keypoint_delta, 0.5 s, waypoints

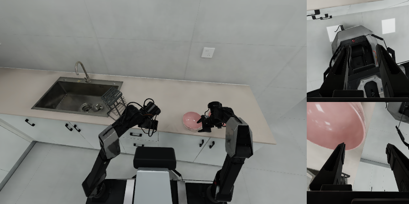R 284 790 443, -35 91 21, -5 21 -98, 53. L -27 691 395, 24 91 33, 95 -16 -27, 33. Camera 903, -2 76 64, 100 2 0

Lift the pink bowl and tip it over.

R490534508499504483501496517 L500500500503500498495502501
